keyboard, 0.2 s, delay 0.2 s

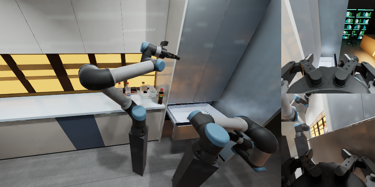R 822 776 583, -88 -18 45, 42 17 89, 85. L 294 76 743, 95 28 13, 14 -1 -99, 85. Camera 666, 0 49 87, 100 0 0

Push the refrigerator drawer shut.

R> a2 w10 x1 L> a1 f9 w4 k1 j1 x1
